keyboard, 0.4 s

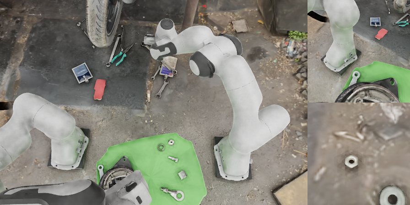R 56 1187 944, -10 96 27, 99 11 -2, 8. L -120 728 58, -34 80 49, 82 0 57, 35. Camera 1187, 2 91 42, 100 -2 0

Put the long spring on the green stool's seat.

R> x8 L> a46 r8 w4 k1 l1 x1
